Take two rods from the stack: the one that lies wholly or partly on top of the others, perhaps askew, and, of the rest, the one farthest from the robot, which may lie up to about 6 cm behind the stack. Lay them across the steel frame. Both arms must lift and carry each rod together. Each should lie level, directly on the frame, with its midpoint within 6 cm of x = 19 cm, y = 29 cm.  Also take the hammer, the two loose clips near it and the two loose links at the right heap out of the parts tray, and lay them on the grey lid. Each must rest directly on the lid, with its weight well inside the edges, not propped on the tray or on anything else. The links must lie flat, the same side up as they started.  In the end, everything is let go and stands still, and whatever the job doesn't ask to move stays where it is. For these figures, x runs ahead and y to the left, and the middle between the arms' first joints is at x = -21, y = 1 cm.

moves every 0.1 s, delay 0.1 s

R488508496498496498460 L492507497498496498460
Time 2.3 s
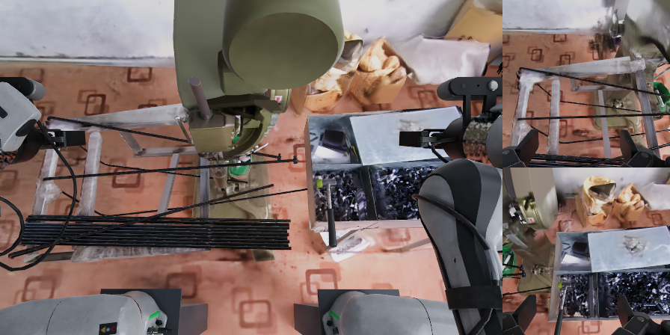C568 R588644325501587549600499500090e569601174 L405644323497587549600503502089e424603172

R476516492496492496460 L485515495496492495460
R464524488494488494460 L478521493494488493460
R467520489494489494460 L480519494495489494460
R465520487495488494475 L480519493494488494474
R465520485495488494483 L480520493494487494483
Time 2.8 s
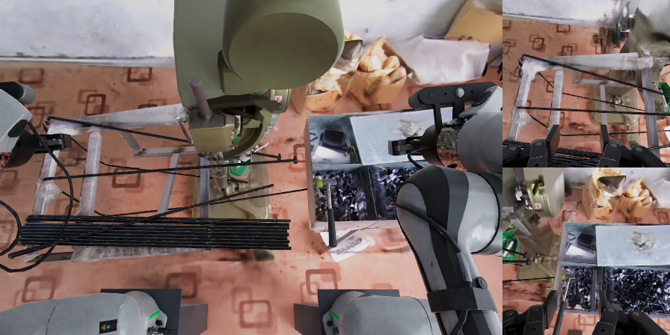C568 R581650323500590544599495510043e571601174 L400649322497589545599498511044e425601174

R461523483494486494500 L478522492493486493493
R468518484495489495500 L482518493495489494500
R466518484495488495500 L481518493494488494500
R465519484495487496500 L480519493494487494500
R460522483494486495500 L478522492493486494500
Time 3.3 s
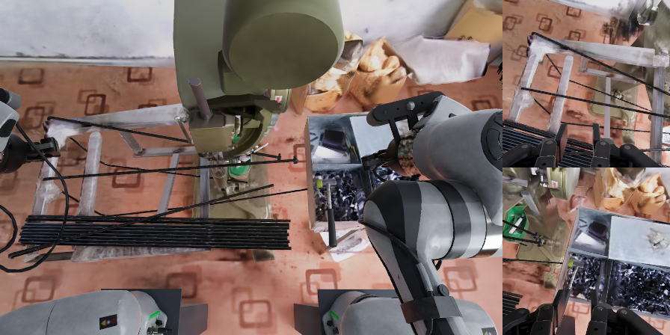C568 R569658319501593537596489524033e575601174 L392656319497592539597492525032e428597178

R466518485495488497500 L482518493494488495500
R464520485494488497500 L481519493494488495500
R462522485493487498500 L479519493494487495500
R458525485492485497500 L476520493494485495500
R464521488493488498500 L480516495495488496500
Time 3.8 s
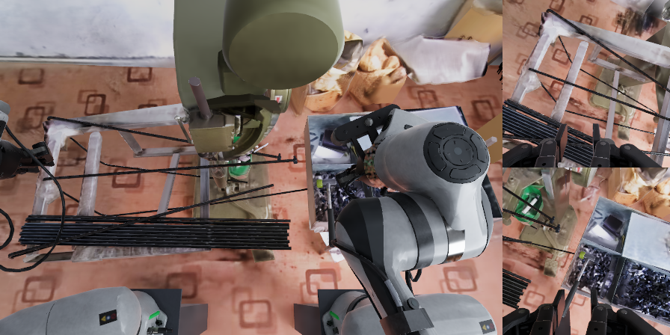C568 R558666314502595532591485539033e580601175 L385664316498595531591489540032e430593183

R463522488493487498500 L479517496495487496500
R461523488492487498500 L477517497495486497500
R457526487492485498500 L474519497494485496500
R463522490493488499500 L477514498495488497500
R461522491494487499500 L475515498495487498500
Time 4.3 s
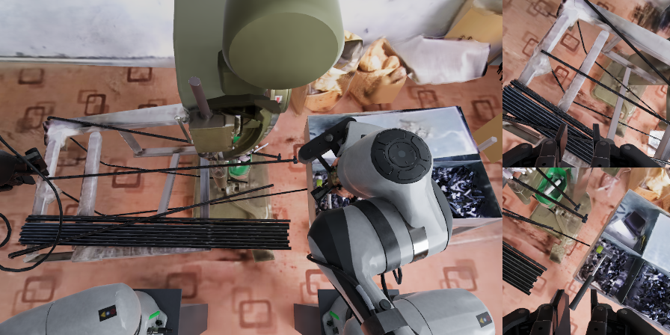C568 R545675309502597523582485555033e584595181 L378673312500597523582487555032e431588191

R459523492494487500500 L474515498494486498500
R454525491493485499500 L472518497494485498500
R461520493494488500500 L476514498495488499500
R459520493494487500500 L476515498495488499500
R456519494494486500500 L476516497495487499500
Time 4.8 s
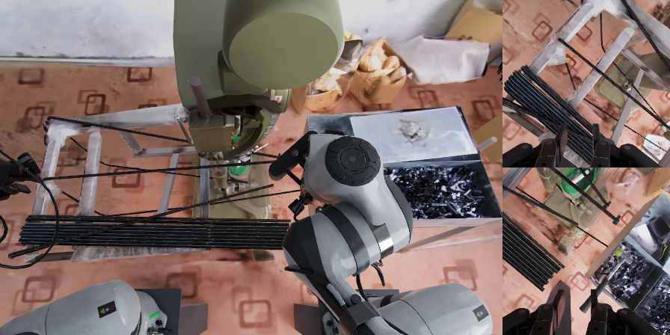C568 R534683305502598518573487567033e586589189 L372679310501598517573488567032e431583198

R451520493493485500500 L474517495494486499500
R457516495494488500500 L477513497495488500500
R455517496494488500500 L477514496495488501500
R452517497494487500500 L477515496496487501500
R447519496494485501500 L476518494496486501500
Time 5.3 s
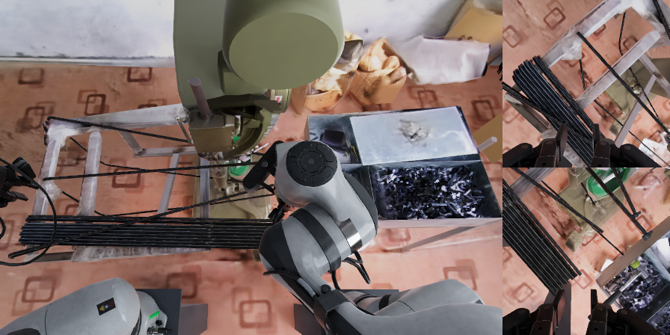C568 R522690303502599513562489578033e583582200 L366686307502599512562489578032e429579206

R454515496494488501500 L479514494496489501500
R453516496494488501500 L480515493496489501500
R451516497495487501500 L480515493496489501500
R446517497495486501500 L479516492496487502500
R454514497496489501500 L481513494497490502500
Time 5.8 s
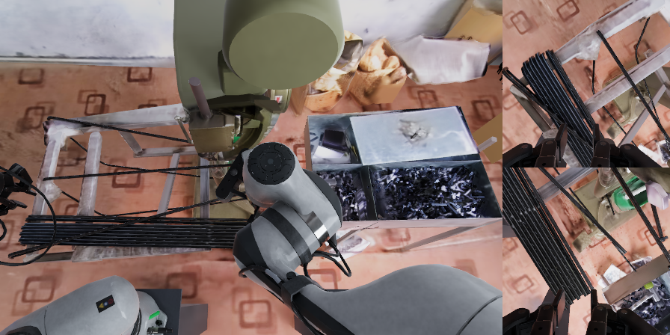C568 R509696301501600509548491587033e577577213 L361693305502600508550492586032e427577213

R453515498496488501500 L482514493497489502500
R452515500496487501500 L483515492497489502500
R448516501497485500500 L482517490497488502500
R456513501497488500500 L485514491498490502500
R455515502498488499500 L485516490498490502500
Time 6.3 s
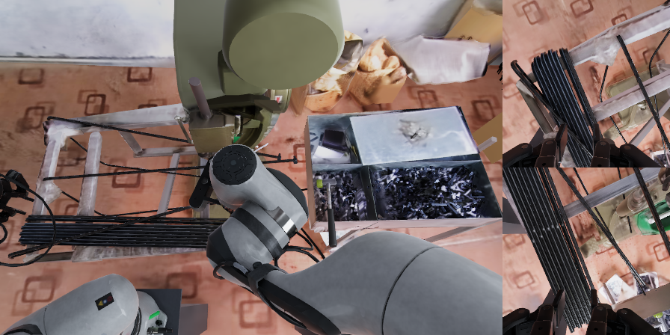C568 R494701300500600505535495593033e569574226 L357698302502600506538494592032e424575218

R453515503498487499500 L486517490498489502500
R449516504499485500500 L485519488498488502500
R456514503498487500500 L488516490498490502500
R455515503498487500500 L487517489498490502500
R454516504498486500500 L487518489498489502500
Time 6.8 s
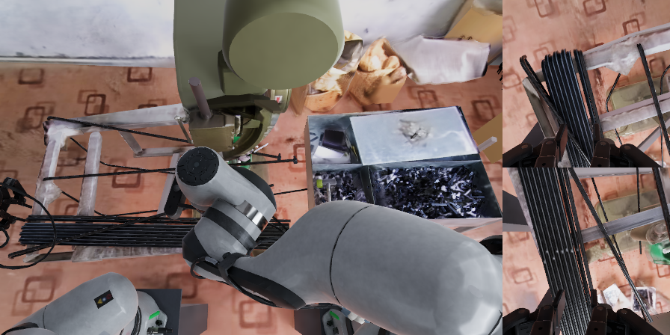C568 R480706299500600503521497598033e560575239 L353704299502600504526495597032e422575223

R449517504499485500500 L486520488498488502500
R456514503499488500500 L489516489498490502500
R455516503498487500500 L489518488498489502500
R453518505498487500500 L489519486498488502500
R449519507499485500500 L488521484498486502500
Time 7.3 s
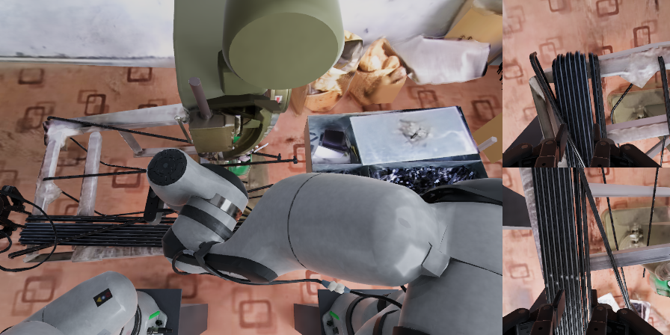C568 R466712299500600501506499600033e552578251 L350711295502600503513497599032e419574228

R457516506499488500500 L490518486498489502500
R457519507498487500500 L491519484498487502500
R458519510498486500500 L492520483498486502500
R459519511499486500500 L493520482498485502500
R464517511499488499500 L494518483499487502500
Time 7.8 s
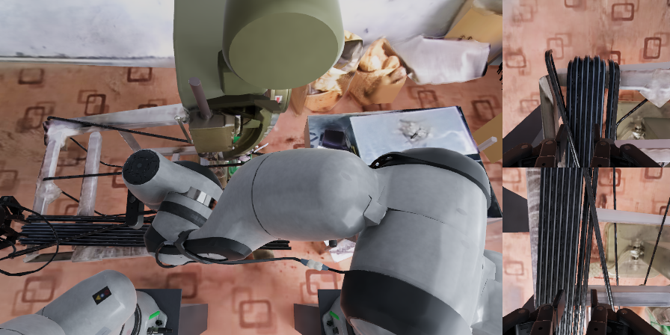C568 R452718301499600500491500600033e544584263 L348718290502600501496499600032e415574232

R470516511500490499500 L495516484499489502500
R476513512500491498500 L496513485499490502500
R480511512500492498500 L498511486500491502500
R483508511501493498500 L498509488500492502500
R486507510501494498500 L498508490500493502500
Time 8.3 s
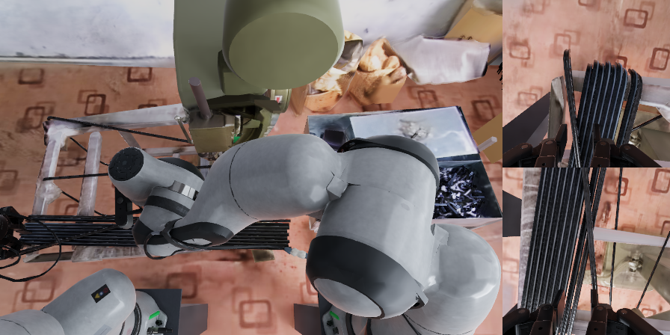C568 R443724304499600499481501598033e537591270 L347723285502600500482500598032e412574235

R488506509501494498500 L499506491500494502500
R489505508501494498500 L499506492500494502500
R489505508501495499500 L499506492500495502500
R489505508501495499500 L499506492500495502500
R492504507501496498500 L499505494500496502500
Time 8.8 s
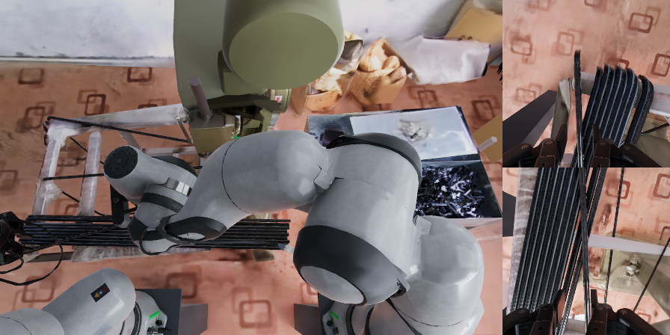C568 R440726305499600499476501597033e534594273 L347726282501600500476500597032e411574236

R494502506501497498500 L499503495500497501500
R495501505501497498500 L499501497
R496499505501498498500 L498500498
R497499504 L499500499
R498499504
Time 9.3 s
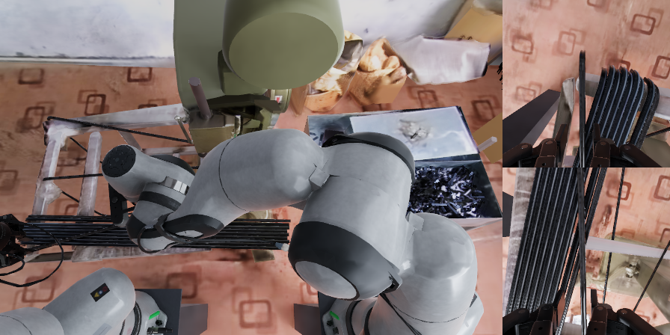C568 R438727306499600498474501597033e533595274 L347726281501600500474500596032e411574236

R498499504
R498499504
R498499504
R498499504
R497500503
R497501502
R498501501
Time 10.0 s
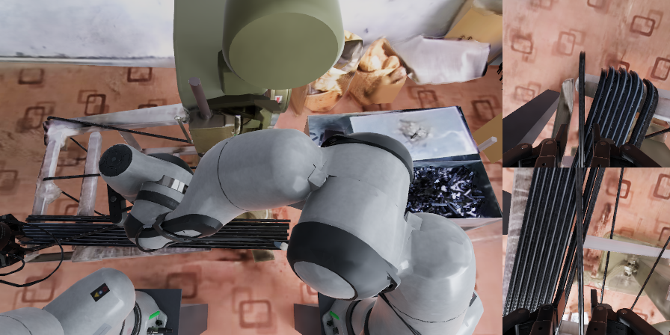C568 R438727307500600499473501596033e533596274 L346726282501600500472500596032e411574236

hold
hold
hold
hold
R499508500 L498507499
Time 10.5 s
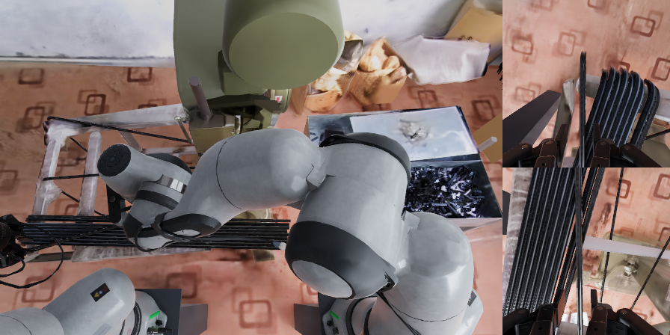C568 R438727307501600499473501596033e532596274 L346727281500600500473500596032e410574237

R498514499 L498513499
R498516499 L498515499
R496517499 L499518499
R495515500 L499517501
R495513501 L500516502
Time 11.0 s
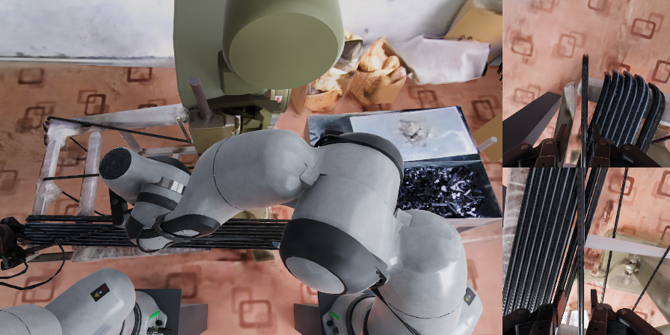C568 R439731307503600499472502596033e531598275 L346730280499600500472500596032e408575239

R495511501501501503500 L500514503
R495508501501501503500 L500510505
R495508500501502503500 L501510506
R495508500501502502500 L501510507
R496508500501502502500 L501510507
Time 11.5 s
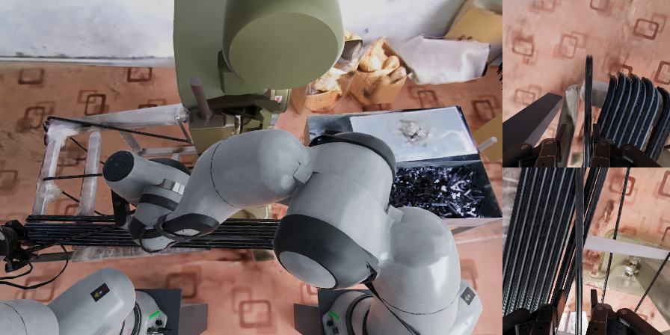C568 R438735307502600499471502596033e530600277 L345734279499600499471500596032e405576243

R495506500501502502500 L500508507
R495504500501502503500 L500506506
R495502500501503503500 L500504507
R495501500501503503500 L500502507
R496500500501503502500 L500501508
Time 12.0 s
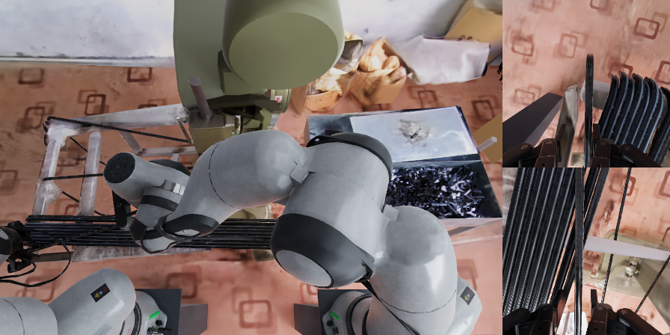C568 R438736307502600499470502596033e529601277 L346736279499600499472501596032e403576245

R496500499501503502500 L500501508
R496500499501503502500 L500501508
R496501499501503502500 L500501508
R497501500501503502500 L500501507
R497501500501503502500 L499501506
R497500500500503502500 L499502504
R497500500500503502500 L498502502
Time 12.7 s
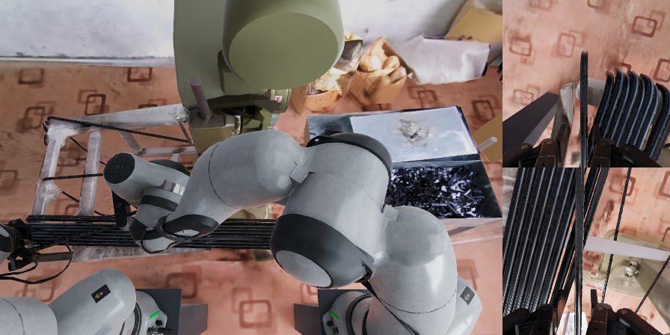C568 R438736307502600499470502596033e529601277 L346735280500600500473500596032e403576245

R496500500500503502500 L498502501
R497501500500503502500 L498502501
R497501499500503502500 L499501501
R497501499500503502500 L499501501
R497501499500503502500 L499501501
R497500499500503502500 L499501501
R497500499500503502500 L499501501
R497500499500502502500 L499501501
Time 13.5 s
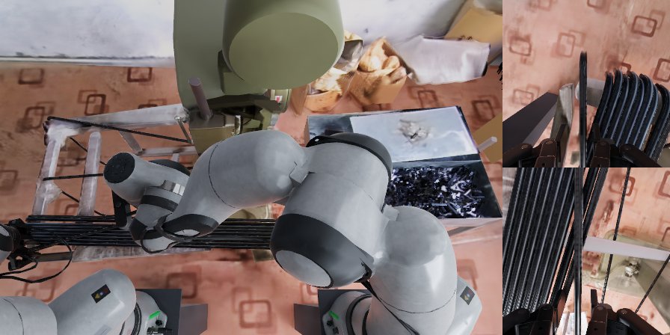C568 R438736307502600499471502596033e529601277 L346736281500600500473500596032e403576246

R497500499500502502500
R497500499
R497500499
R497500499
R497500499500502502468 L500500500500500500468
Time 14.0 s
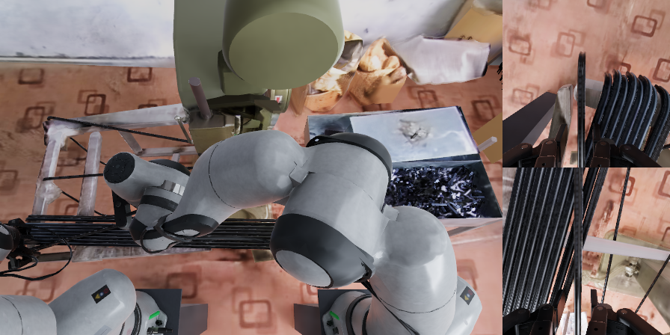C568 R438736307502600499471501596033e529601277 L345736281500600500473500596032e403576246

R498501499500502502468 L501499500500500500468
R499501499500501501468 L501499500500500500469
R501501498500501501484 L501499500500500500485
R502501498500500500492 L501499500500500500492
R502501498500500500492 L501500500500500500492
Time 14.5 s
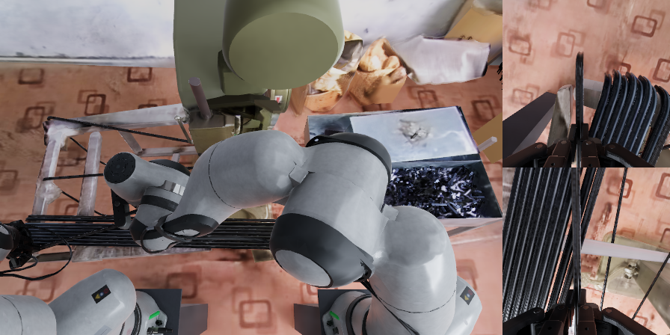C568 R437736307501600499472501596009e529601277 L345736281500600500473500596008e403576246

R502501498500500500492 L501500499500500500492
R502501498
R502501498
R502501498
R502501498
R502501498
R502501498
R502500499
R502500499
R502500499
R502500499
R502500499
R502500499
R502500499
R502500499
R502500499
R502500499
R502500499
R501482499503503501492 L499482507503502501492
R500464499506505502492 L496464514506504501492
R500457504508507502492 L495457525508506502492
R501452510509507502492 L495454533509507501492
R503459519509507501492 L498462543509507501492
R505469526508507501492 L500473549508507501492
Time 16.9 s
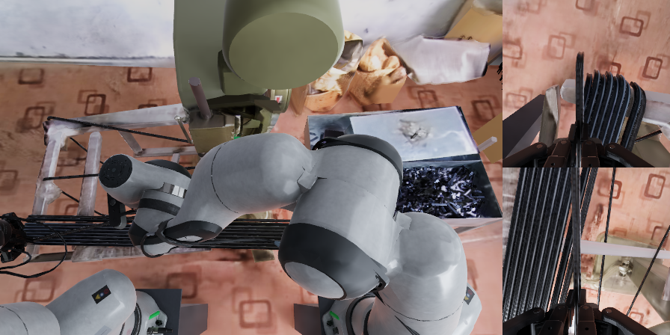C568 R436729308498600505478495597009e531597274 L343728287498600506478494597008e407575241

R505479524506506500492 L501484542506506500492
R504487527506506499492 L501493544505505499492
R503492529506506499492 L500498547504505499492
R501494533506506500492 L498501552504506500492
R498493527505504500492 L496503542502504500492
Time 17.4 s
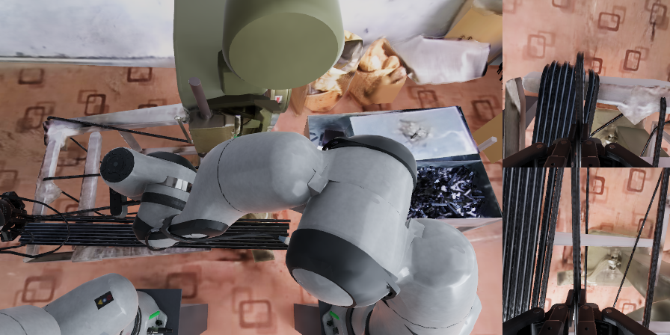C568 R439725316498599512485488598009e533595272 L345723301498599514485486598008e409575241

R497495529505504500492 L494505545502504501492
R495498532505505500492 L493507547503504501492
R493499534505505501492 L491507549504504501492
R493508534505505501492 L491515549503504502492
R492514532504504501492 L490520545503504502492
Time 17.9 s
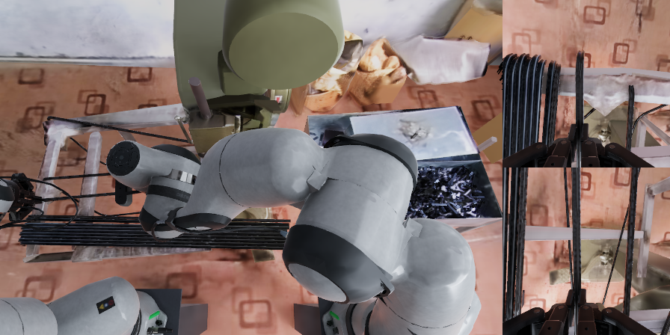C568 R441726324499599516491484598009e532596273 L346724315500598518491482598008e406576250

R492514527503503500492 L490521537502503502492
R491516521503502500492 L490524528
R490515517 L489523521
R491513515 L490521517
R491510514 L490519514
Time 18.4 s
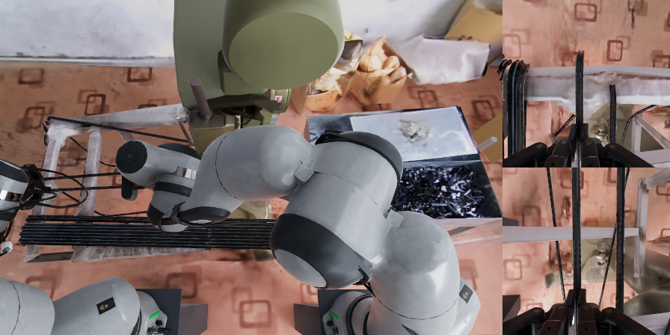C568 R441733329499598518494482598009e530600277 L346731324500598519495481598008e403580261

R491507513 L490515513
R491502513 L490510512
R491500512 L490509511
R491500512 L490509510
R491502511 L491510510
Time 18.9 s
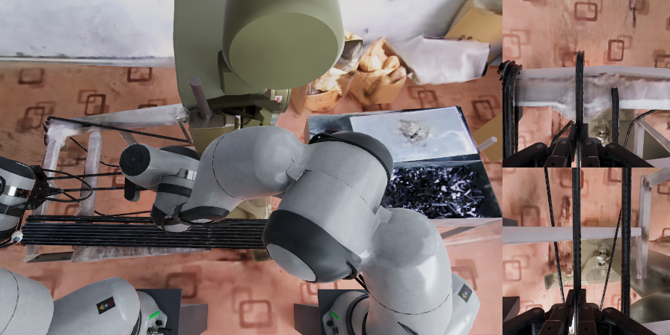C568 R441738329499598518495482598009e528602278 L346736325500598519495481598008e401582266

R491505511 L491512509
R491505511 L491510509
R491504511 L491508509
R491504511 L491505510
R492503511 L491505509
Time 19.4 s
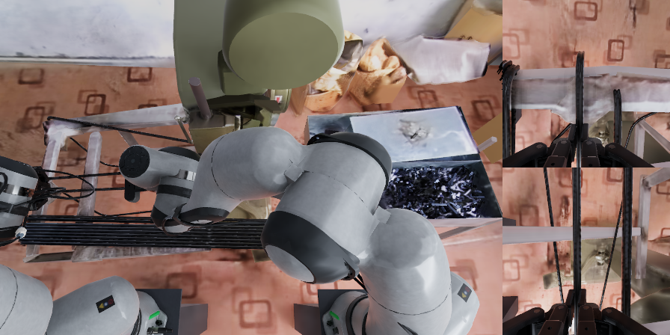C568 R441738330499598519494481598009e527603278 L346738325500598519495481598009e400584267

R492503510 L492505509
R494503509 L493505508
R494503508 L494505507
R494503508 L494505507
R494503508 L494505507
R494503508 L494505507
R495503507 L494505507
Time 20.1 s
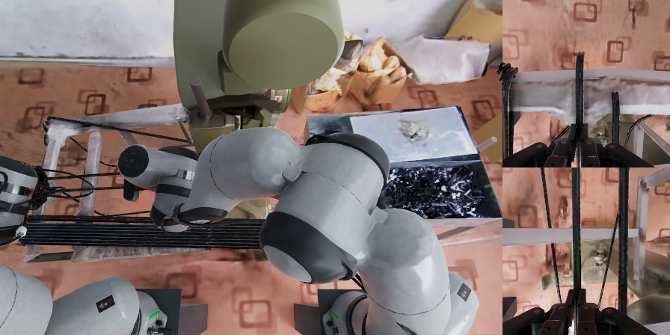C568 R440738331499598520494480598009e527603278 L345738325500598519495481598008e399584268

R496503506 L496505506
R498503503 L498505503
R500503501 L499505502
R501503500 L500505501
R501503500 L500505501
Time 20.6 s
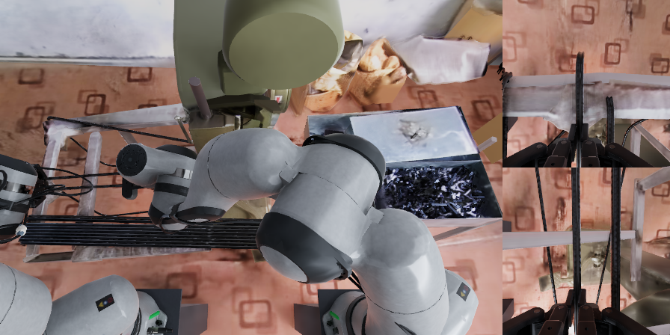C568 R438738332498598521494479598009e526604278 L343738327499598521495479598008e399584268

R501503500 L500505501
R501503500 L500505500
R501503500 L500505500
R501503500 L500505500
R501503500 L500505500
R501503500 L500505500
R501503500 L501505500
R501503499499500499514 L501505500500500500514
R501503499499500499511 L501505500500500500511
R501503499499500499511 L501505500500500500511
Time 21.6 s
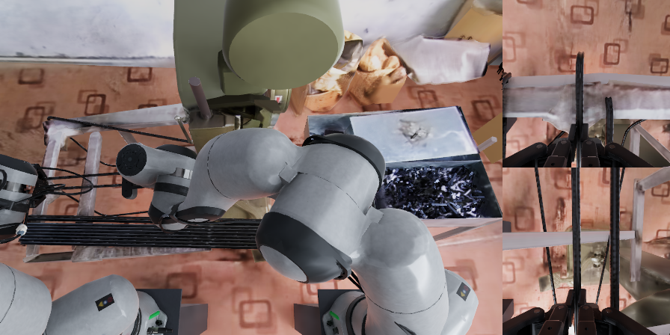C568 R438738332498598521495479598013e526605278 L343738327499598521495479598013e398584269

R502502499 L499503500
R501497500 L497497502
R501493500 L496493504
R501491499 L496491504
R502491499 L497490504
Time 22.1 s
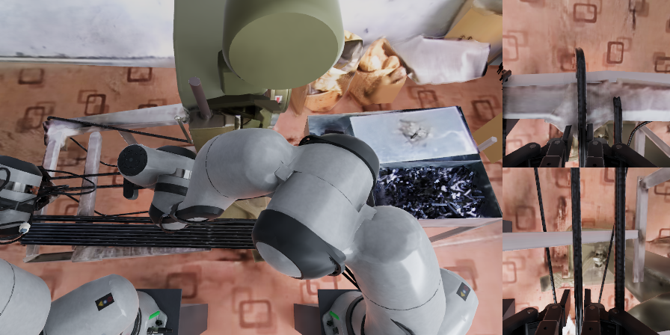C568 R438741333499598520495480598019e525606279 L344741326499598519495481598019e397586271

R502491498 L497491503
R502491498 L498491503
R502491498 L498491503
R502491498 L498491503
R503474494 L497473500
R504456490 L497455496
R507455481498501499500 L497452490499501500500
R511462472495501499500 L502454484497501499500
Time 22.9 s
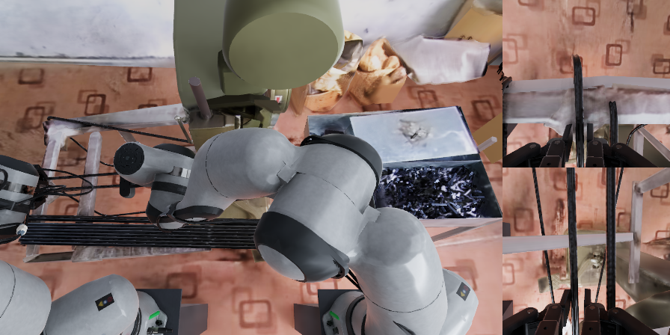C568 R436736333498598521495479598019e526604278 L342738326498598520496480598019e398585269

R517479457491502499500 L506467474494501498500
R521494448488502499500 L508481467492501498500
R523502446487503499500 L509490465490501499500
R521503458489502499500 L509493472492501499500
R520501463490502499500 L509493476493501499500
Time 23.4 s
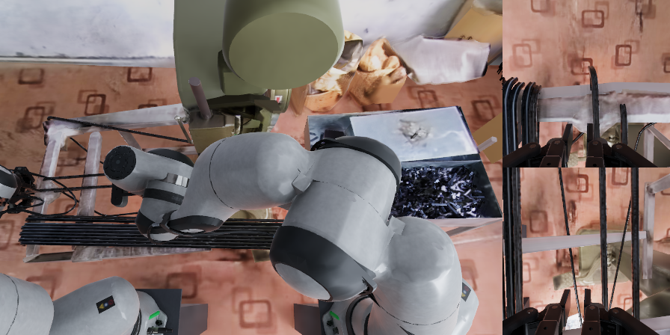C568 R438730320499599514497486599019e529598273 L339731319499599512499488599019e401581262

R518499468491502499500 L508492479494501499500
R517498469491502499500 L507491480494500499500
R516497471492501499500 L507491481494500499500
R515496474493501499500 L507490483495500499500
R515495477493501500500 L508490485496500499500
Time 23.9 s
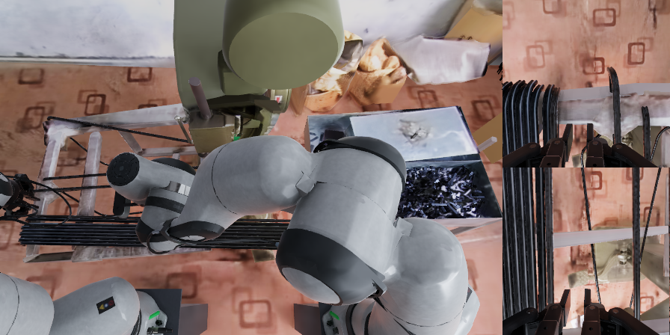C568 R440732311500600507499493600019e530597273 L338733313500600505501495600019e400581261

R515495480494501500500 L508490487496499500500
R514495482494501500500 L507490487496499500500
R514495482494501500500 L508490488496499500500
R513495482494501500500 L508490487497499500500
R512495484495500500500 L508489489
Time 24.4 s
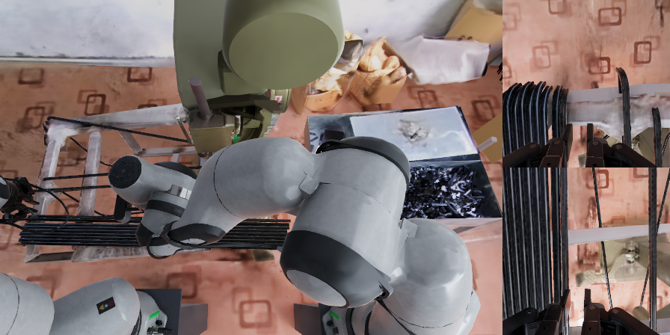C568 R441732307500600503501497600019e531596272 L338733311500600502502498600019e400581261

R512495487496500500500 L508489490
R511495490496500500500 L508489491
R510494491496500500500 L509489492
R510494492497500500500 L509489493
R510494492497500500500 L509489493
R510494491497500500500 L509489493
R510494491497500500500 L509489493
R510494491497500500500 L509489493
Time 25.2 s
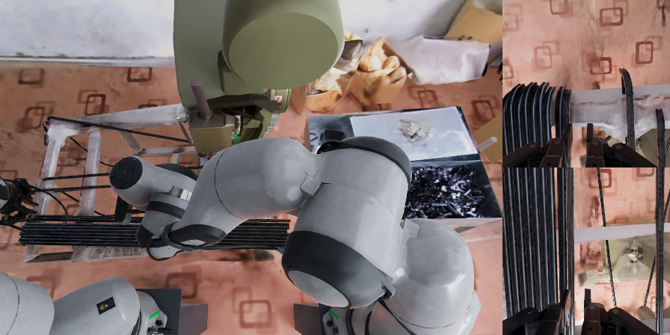C568 R442732305500600502501498600019e532595272 L338733310500600501502499600019e400581261

R510494492497500500500 L508489494
R510494492497500500500 L506489497
R509495493 L504492498
R508496494 L501495499
R507496494 L500498499
